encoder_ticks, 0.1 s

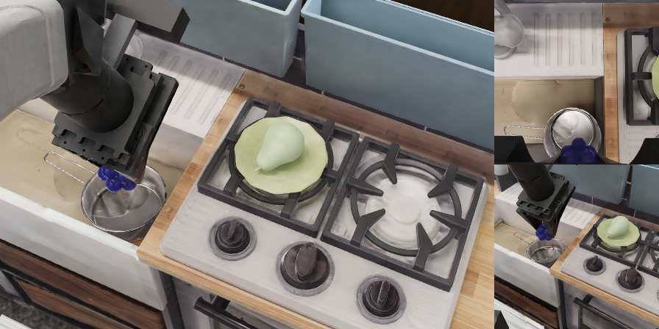R joints 23 91 56 -35 9 22, 283 109 41, 38 -2 -93, -1 -100 2, 37. Camera 13 -162 606, 49 23 -84, 42 -91 0
2312,3079,2682,1647,2156,2300,37

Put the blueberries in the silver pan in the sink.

2317,3081,2685,1659,2153,2295,32
